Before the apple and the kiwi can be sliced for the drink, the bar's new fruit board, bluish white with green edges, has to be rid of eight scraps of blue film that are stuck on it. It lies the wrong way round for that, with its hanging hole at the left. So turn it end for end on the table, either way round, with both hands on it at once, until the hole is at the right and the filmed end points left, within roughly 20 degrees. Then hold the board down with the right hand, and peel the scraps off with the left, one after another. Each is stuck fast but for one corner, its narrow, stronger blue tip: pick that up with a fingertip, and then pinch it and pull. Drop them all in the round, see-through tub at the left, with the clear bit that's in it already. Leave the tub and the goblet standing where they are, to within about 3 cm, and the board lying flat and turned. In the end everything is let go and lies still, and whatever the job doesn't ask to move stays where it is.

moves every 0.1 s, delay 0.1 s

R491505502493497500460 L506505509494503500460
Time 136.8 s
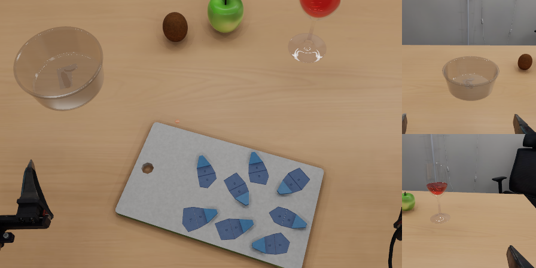C561 R572638313493497600600502507088 L423642316501506600600501499088

R481510504487493500460 L512509517488505500460
R477512503484492500460 L516505521487507500460
R477512503483492499460 L517500522488506500460
R477512502483492498460 L518503522488506501460
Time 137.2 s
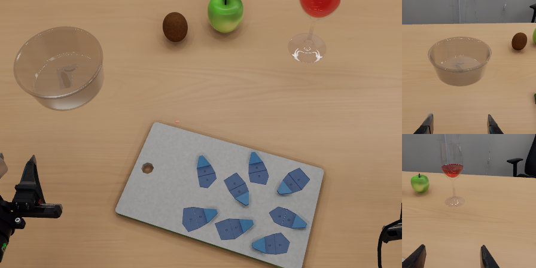C561 R564642314483514598599504517036 L428647321508524597600501492036

R476512501483492498473 L518505521487506501473
R476512499483493498492 L518506521487506502492
R476512499483493497500 L520506520486506502500
R476512498484493496500 L522509518485506502500
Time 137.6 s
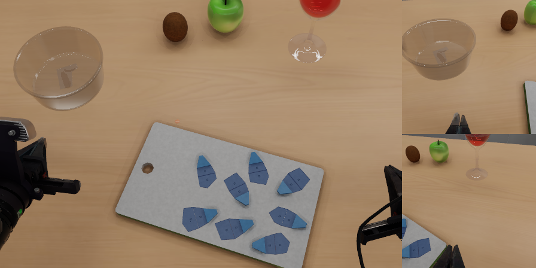C561 R554647314473536589596506527000 L435650329515543589599501483000

R476512497484492496500 L522509518485506503500
R475512495484492495500 L522510517485506503500
R475512494484492494500 L522511516485506504500
R475512493484492494500 L524511514484506504500
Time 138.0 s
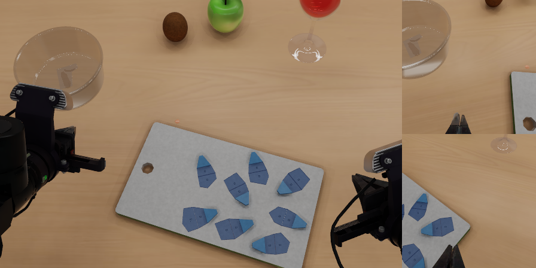C561 R544652312466556575593507537000 L444654336521560577597500474000

R476512493484492493500 L525511514484506504500
R475512491485492493500 L525511512484506505500
R475512489485492492500 L526511511484506505500
R476512488485492491500 L526511510485506506500
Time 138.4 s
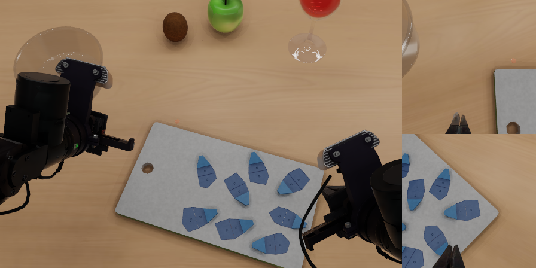C561 R535658309464573558589507546000 L455659343523576561594499465000

R477512487485492491500 L526512509485506506500
R477513486485492490500 L527512508484506507500
R477513484485492490500 L527511507484506507500
R477513483486491489500 L528511505484506507500
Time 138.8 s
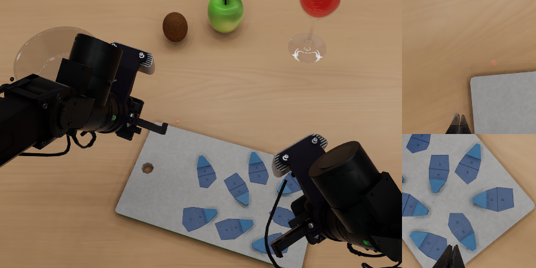C561 R525662305469587539584506554000 L466663347522588543590499457000

R478512481486491489500 L528511504484506508500
R479512480487492488500 L529511502484506508500
R480512479487492487500 L529511501484506509500
R483512479488492488500 L526510499485506509500
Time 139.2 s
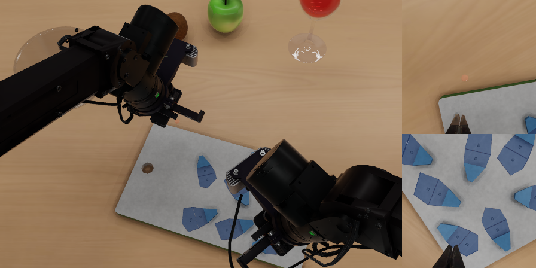C561 R516667298478596520578505563000 L479667351516596524586498450000

R487510481490493489500 L521509497487505508500
R490507484491495491500 L516506496489504507500
R495504490495497494500 L507502496494502504500
R497503491496498495500 L505501495495502504500
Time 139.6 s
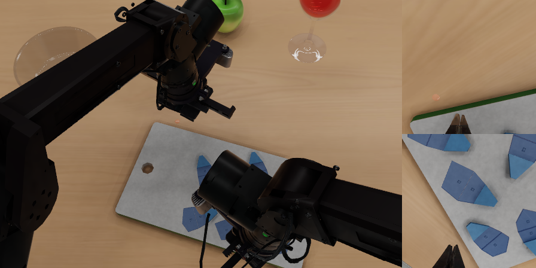C561 R510671293488599507573504569000 L489671352509599510583498444000

R497503491496498494500 L507500497495502504500
R496503491496497494500 L508502497495502504500
R498502492496498495500 L505502495495502504500
R499502493497498496500 L503500497496501503500
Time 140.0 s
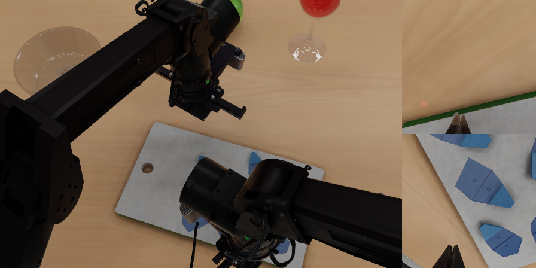C561 R508672290494600503571502571000 L492672352506600505582498442000

R499502493497498496500 L503500497496501503500
R498502493497498496500 L504500496496501503500
R498501493497498496500 L504501496495501504500
R500501495498499497500 L501500496496501503500
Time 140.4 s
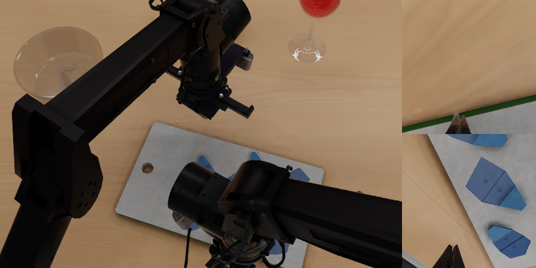C561 R506673289497600500569502572000 L495673353504600502581498441000

R502500496 L497499494497500502500
R503499498 L496497496
R503499498 L497496498
R502499498 L498495498
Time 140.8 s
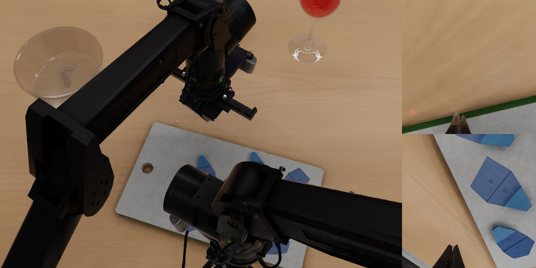C561 R506673288499600499569502573000 L496674352502600499580498441000

R502499498 L498495498
R502499498 L498496499
L498497499
L499498499
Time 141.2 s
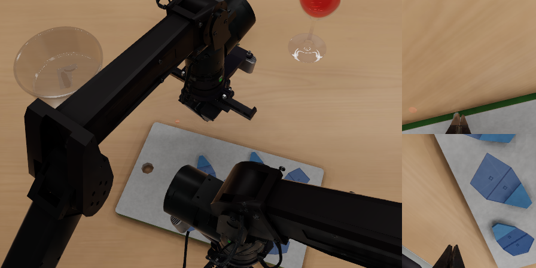C561 R506673288499600499569501573000 L495673352502600498581498441000

L499498500
hold
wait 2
R499509500 L499509500
R498516501 L499516500499500501500
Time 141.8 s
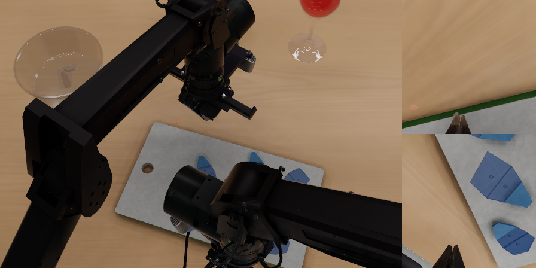C561 R506673287500600498569501573000 L495673351502600498581498441000

R498515501 L500513502
R497514501 L500512503
R497513501 L499515501499500501500
R498513501 L499515502
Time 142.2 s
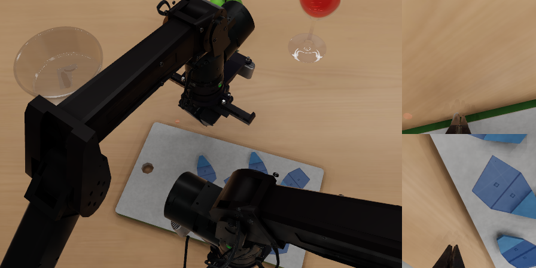C561 R506678287500600498569501573000 L495677351501600498581498441000

R498511501 L500513502
R498508501 L500511501
R499508501 L500511501
R500508501 L500511501
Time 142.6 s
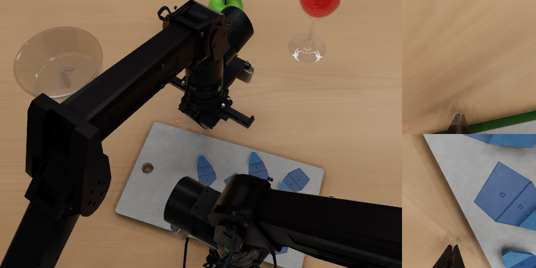C561 R505681288500600498569501573000 L495680351501600497581498441000

R500509501 L500511501
R500509501 L500511501
R500506501 L500508501
R500504501 L500508501
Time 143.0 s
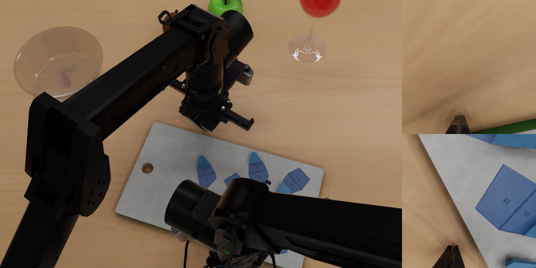C561 R505683287500600498569501573000 L495682351501600497581498441000

R500504501 L500508501
R500504501 L500508501
R500504501 L500508501
R500504501 L500508501
R499503501 L500507501
R500503501 L500507501
R500504501 L500507501
R500504501 L500507501
R500504501 L500507501
R500503501 L500507501
R499503501 L500507501
R500500501 L499501500
R501497500 L499496499
R509498502500502500500 L492497497499499501500
R516498504499504500500 L485498495499498501500
R523499509500507500500 L474498490499496501500
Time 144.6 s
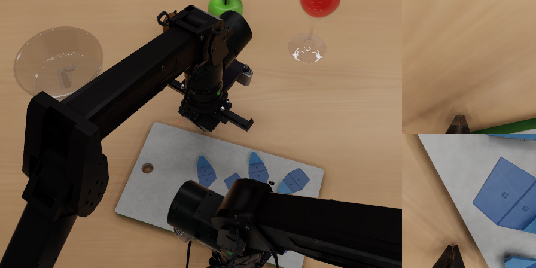C561 R507683287500600498569502572000 L494682351501600497581497441000

R528499513500509501500 L468498487500495501500
R529499517501509501500 L467498483500496501500
R530499522502509499500 L467499477499497502500
R531500529504509497500 L469500471498497503500
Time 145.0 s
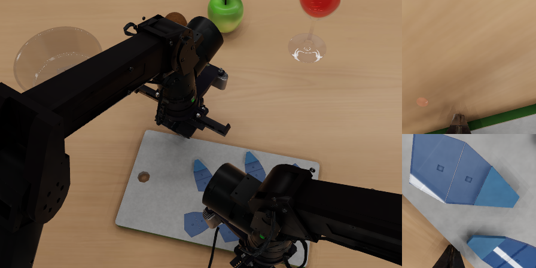C561 R516683290496600494577507563000 L483681347503600500584497446000

R530501534505510496500 L471501466496498503500
R527500537506510497500 L476501461495500502500
R524500540506509497500 L479502457494500502500
R518500543506509497500 L484503454493502501500
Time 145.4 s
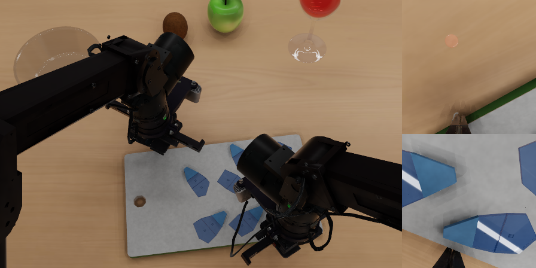C561 R525683297497600492585507553000 L473680340502600504586501449000

R513500545506509498500 L487504452493503501500
R508500546507509499500 L494503450493505500500
R505499546507509500500 L499503447492506499500
R498498545505509501500 L505503448493508498500
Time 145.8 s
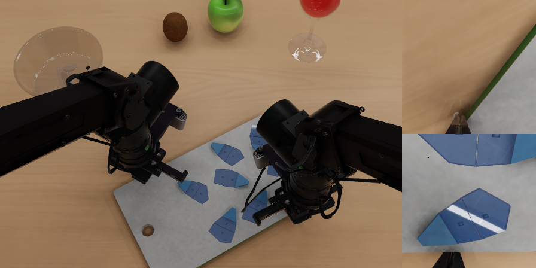C561 R531683310499600494591503541000 L467680327498600504585504447000

R493498544505509501500 L509503450493509497500
R488499540504509502500 L514502453494511497500
R485499538503510503500 L519501454494512496500
R480499537503510504500 L524501456494513495500
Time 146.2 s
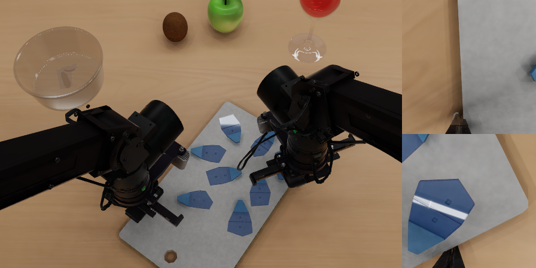C561 R532683324502600496595500531000 L466680312495600503578506437000

R476500536503510504500 L527501457494514494500
R470499531501510508500 L531500460495515492500
R467500528499510513500 L535500463496516491500
R464500523497510516500 L538500469498515491500
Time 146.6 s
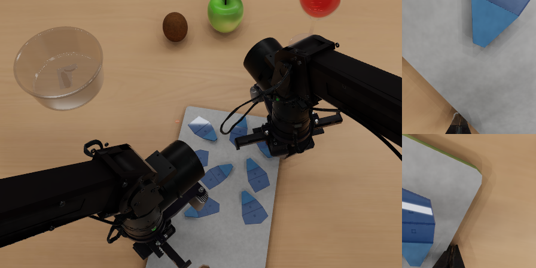C561 R526683337500600498598500518000 L472680299495600502566504425000

R461500519496510516500 L540499472499515490500
R458499513496509515500 L542498478500513491500
R457499509495509515500 L543498482501512491500
R455499503494509515500 L545498488502511491500
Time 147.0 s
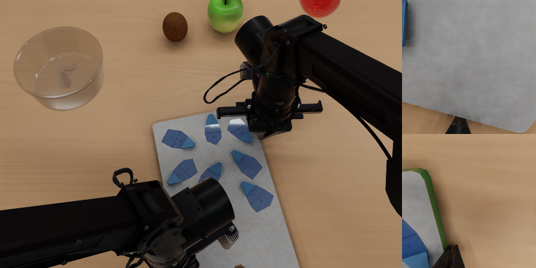C561 R516683346486599498599514505000 L482681289501600501551500414000

R454498499493509515500 L545497493503509491500
R453498495492508515500 L545496498504507492500
R452498491492508515500 L545496503505506492500
R453498486491508514500 L545496508505504492500
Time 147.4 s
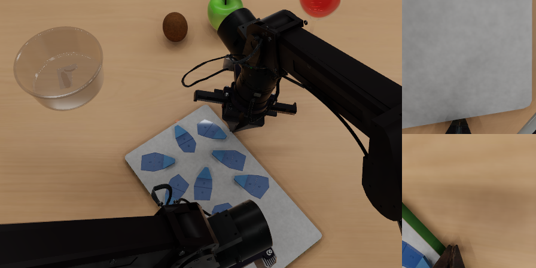C561 R503683349473596497596527491000 L496681284506600501540498408000

R453498482491508514500 L544496511506503492500
R456498478491507510500 L542496516505501494500
R460498476492507506500 L537496519505500496500
R472499480493504504500 L524497516504499498500
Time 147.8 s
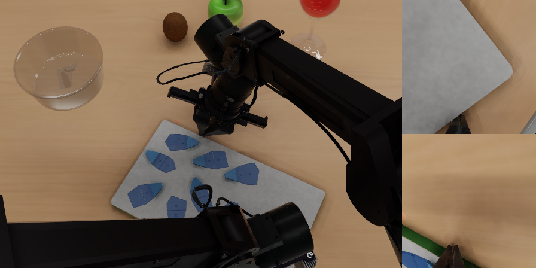C561 R489683347461592496590537479000 L510681285513599502535497406000

R478499480494503503500 L517498516504499499500
R482499481494504502500 L515498517504498500500
R482500480494503501500 L515498519504498500500
R483499479494502501500 L512498519504498499500
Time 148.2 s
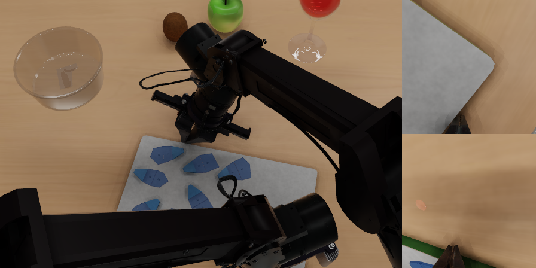C561 R483683343459591496588538472000 L517681287514599502535496406000

R487499481495501500500 L508498517504498500500
R494500487496500500500 L502497511505498500500
R499500491496499500500 L498498507505498501500
R502500494496498500500 L495498504505498501500
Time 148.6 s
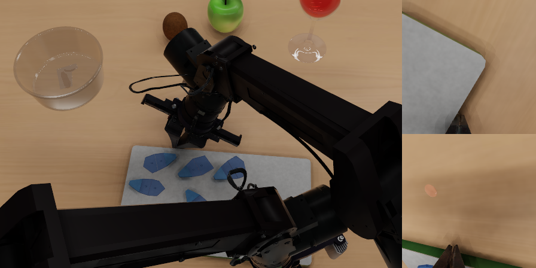C561 R479682341459591496587538469000 L520681289515599502536496407000

R501499494496498500500 L496496505504499500500
R501499494497499500500 L498496505503499500500
R501500494 L500496504
R501500495 L500496504
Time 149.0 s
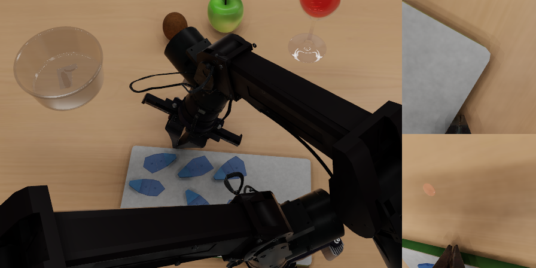C561 R480682341459591495587538468000 L518681289514599504537498407000

R501500494 L500496505
R500500494 L500496504
R500500495 L500497504
R500500495 L500497504
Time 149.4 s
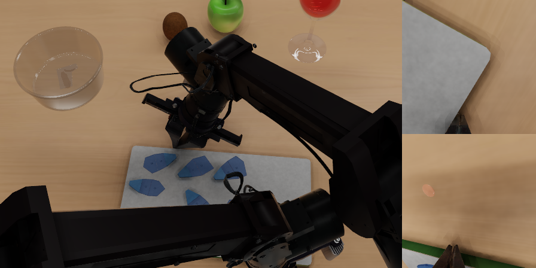C561 R480682341459591495587538468000 L518681289514599504537499407000

R500500496 L500498503
R500500496 L500498503
R500500496 L500499503
R500500497 L500499503
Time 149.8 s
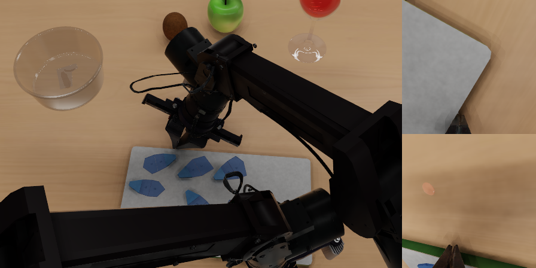C561 R480682341458591494587538468000 L518680289514599505537499407000

R500500497 L500500503
R500500498 L500500502
hold
hold
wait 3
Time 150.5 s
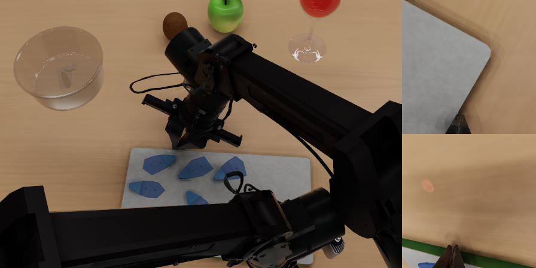C561 R480682341458591493587538468000 L519680290515599505537499407000

hold
hold
R510490499497508499500 L492493502500499501500
R520480498494516499500 L484485502499499503500
R530476499493522498500 L476481501498499504500
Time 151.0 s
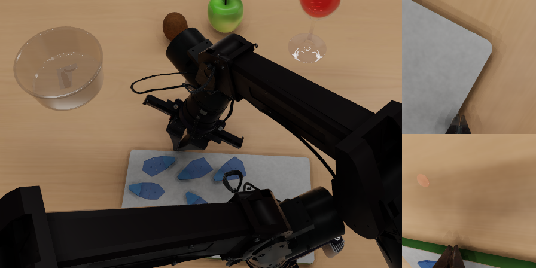C561 R482681338460591491586535464000 L517678291514599508538502408000

R532476508497524499500 L477484490493501503500
R533481514500525500500 L477488484491502502500
R535486514500526500500 L475491483491502502500
R535491514501526500500 L474495483491501502500
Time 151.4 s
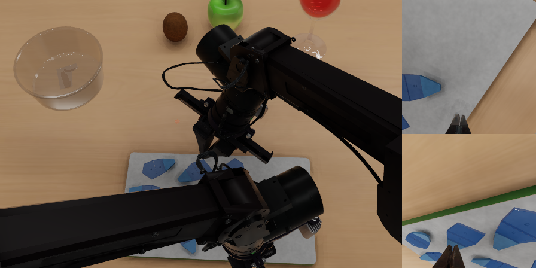C561 R494674332462592489575524439000 L508672295509599510542506409000

R535493514501525499500 L474497484490501502500
R535494513501525499500 L478499490490502502500
R536495513501525499500 L483500496490502501500
R536496511501525498500 L498502502491502501500
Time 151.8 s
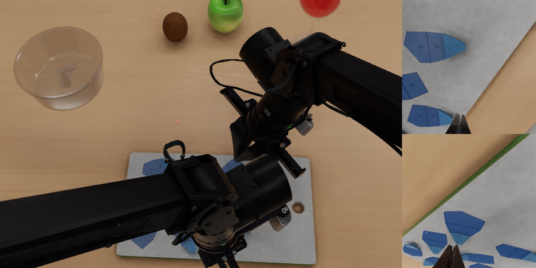C561 R508673330462592492556515418000 L498669297504600508544506410000

R536498509501525498500 L510503505490502501500
R523498512503517499500 L513503499491502500500
R520499512504516499500 L512504495491502500500
R519501510504516499500 L514503495491502500500
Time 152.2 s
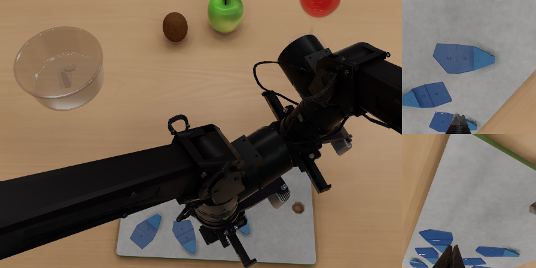C561 R519673326464593494536508407000 L498669304501600507545506411000

R522501509503516498500 L515504496491502499500
R516500514505512499500 L510504492491502499500
R511503515506510499500 L509504490491502499500
R508505516506510499500 L511503490491502499500
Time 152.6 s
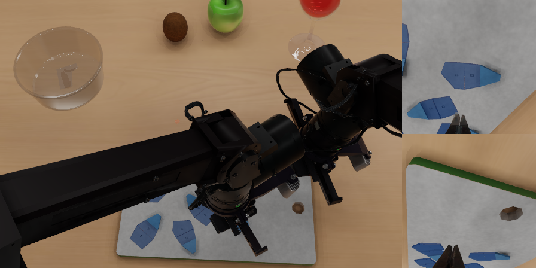C561 R525674323465593495523504403000 L502670307499600506546506411000

R509506516505510499500 L511503490491502499500
R509505517506509499500 L510503489492502498500
R508504517506508499500 L509504488492502498500
R508504517506508499500 L509503489492502498500
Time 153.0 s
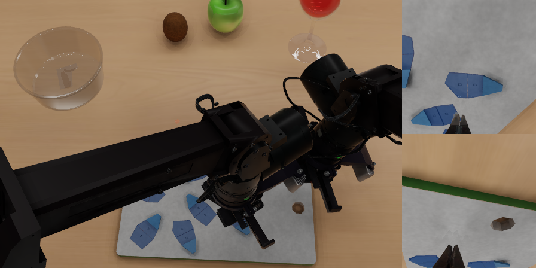C561 R526677322466594495516501401000 L504670309498600505546506411000

R508504516506509499500 L509503489491502499500
R507503517506508499500 L508503488491502499500
R505500518507506499500 L506504486492502498500
R504499519507504500500 L505503484492502498500
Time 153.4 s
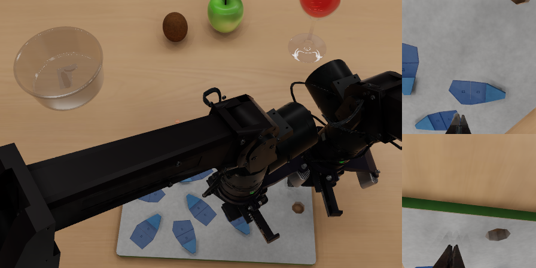C561 R528678322466594496510499400000 L505670311497600505546505411000

R504499518507503500500 L506503484492502498500
R503498518507503500500 L506503484492502498500
R503498517507503500500 L506503485492502497500
R502498513505502499500 L504502488494502498500
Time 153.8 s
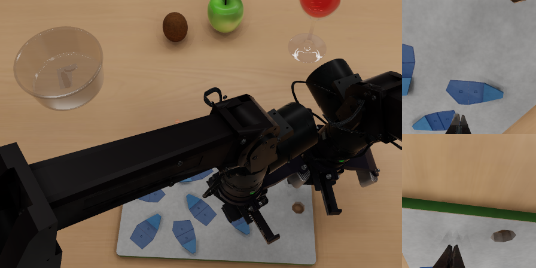C561 R528678323466594499508502400000 L505671310497600502546503411000

R502499509503501500500 L503501492496501499500
R501499505 L501501495
R500500502 L501501497
hold
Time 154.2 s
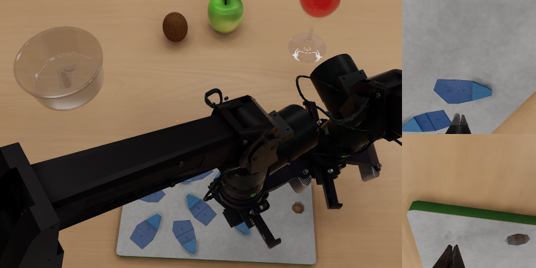C561 R529678326466594503506505400000 L506671308498600498545499411000

hold
hold
R499503500501499499500 L502501498500500499540
R498507499501498499500 L504503496500500499540
R499509498 L505505496500500499540
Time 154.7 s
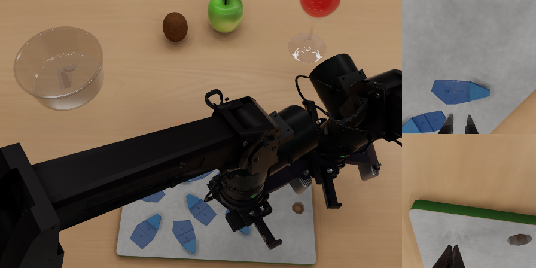C561 R529678326466594503507506400000 L506671307499600497545498410020

R500509498 L505505496500499500526
R501508500 L503507497500499500513
R501508500 L503508498
R501508499 L502508499
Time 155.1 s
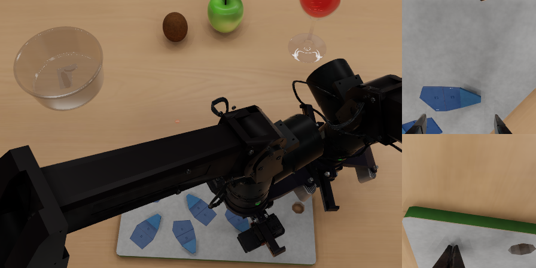C561 R529680326467594503507506400000 L508673305499600497544498410055

R501510500 L502508500
R500511500 L501509500
R500511500 L501509501
R500512500 L500508500
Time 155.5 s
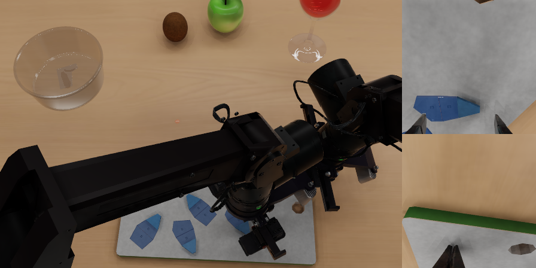C561 R529680326466594503507506400000 L508676305499600497544498410055

R500513500 L500507501
R500515500 L500508501
R500514500 L500506501
R500514500 L501504501
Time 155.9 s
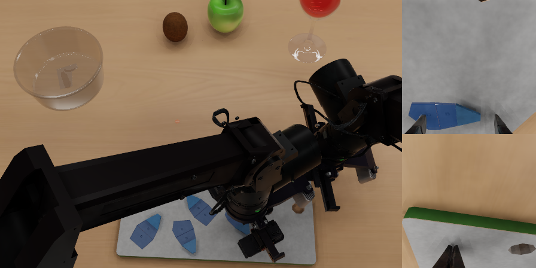C561 R529680326465594503507506400000 L508678305499600497544498410055

R500514500 L501503501
R500514500 L501503501
R500514500 L501503501
R500514500 L501503502
R500514500 L501502502
R500514500 L501502501
R500514500 L501502501
R500514500 L501502502
R500514500 L501502501
R500514500 L501502501
R500514500 L501502501
R500514500 L501501502500499499464
R500514500 L500500502500499499464
